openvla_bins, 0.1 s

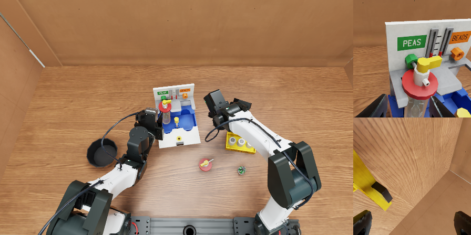R 265 -10 868, 65 -12 75, 18 -93 -31, 79. L -78 -10 847, 24 -72 64, 97 18 -17, 40. Camera 923, -1 -46 -89

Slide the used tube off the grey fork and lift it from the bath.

128 128 128 129 128 128 212 125 129 131 141 134 132 142
